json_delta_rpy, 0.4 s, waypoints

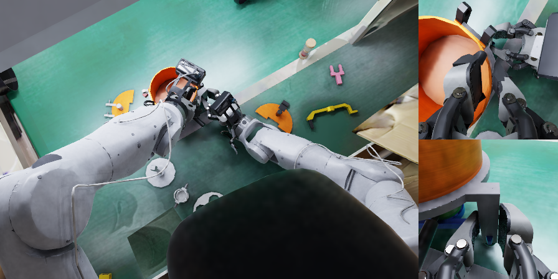R 509 -93 64, 89 45 -10, 45 -89 0, 21. L 475 -49 179, 41 -49 -77, -78 -62 -2, 7. Camera 192 19 1037, 18 -7 -98, -37 -93 0

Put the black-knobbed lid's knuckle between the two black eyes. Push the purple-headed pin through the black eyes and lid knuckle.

{"right": {"position": {"x": 1.4, "y": -4.2, "z": -1.5}, "rotation": {"roll": 0.0, "pitch": -0.1, "yaw": -1.0}, "grip": 0.33}, "left": {"position": {"x": 2.0, "y": 1.7, "z": -0.5}, "rotation": {"roll": 0.1, "pitch": 0.0, "yaw": 0.3}, "grip": 0.29}}
